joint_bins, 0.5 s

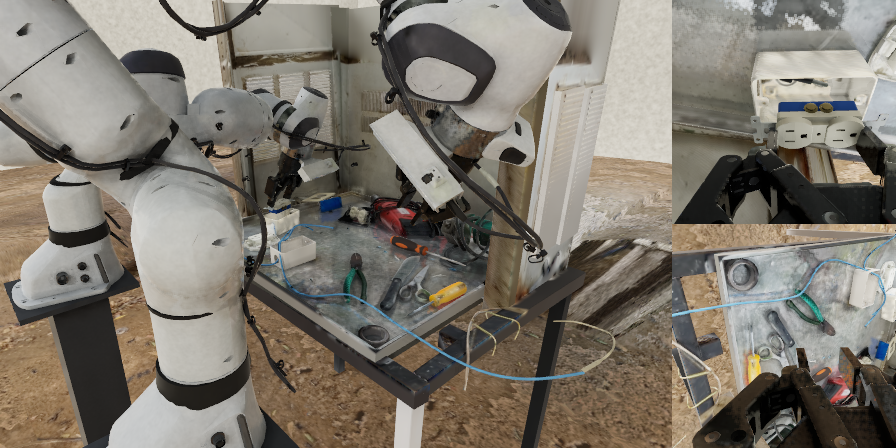R joints -21 -33 -11 -155 31 110 -43, 336 -359 275, 18 57 -80, 0 82 58, 32. L joints 92 -77 -97 -121 -58 109 -82, 510 270 85, -11 39 -91, -96 -26 0, 67. Camera -192 -783 520, 61 70 -37, 75 -66 0

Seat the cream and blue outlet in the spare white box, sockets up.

128 128 128 128 128 128 128 93 130 126 122 129 124 131 127 77
